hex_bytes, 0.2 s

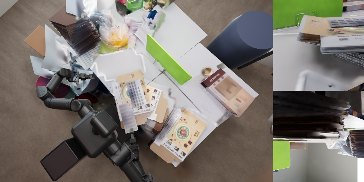R -47 1377 -128, -11 3 99, -1 -100 3, 2. L -440 1304 402, 89 43 13, -42 90 -6, 35. Camera 1484, 0 98 19, 100 0 0

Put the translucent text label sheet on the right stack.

805804803800800800FFF800800800800800800A93
